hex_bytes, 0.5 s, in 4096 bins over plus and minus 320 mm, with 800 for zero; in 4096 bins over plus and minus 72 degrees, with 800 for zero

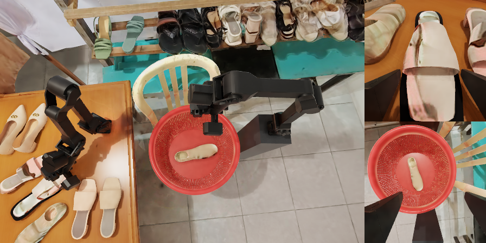R 79 711 229, -21 98 2, 2 -1 100, 86. L -560 900 -6, -61 54 -58, -69 0 72, 86. Camera 921, -1 96 27, 100 1 0

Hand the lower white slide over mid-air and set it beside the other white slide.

80080080080080080000082D80074E800800800000
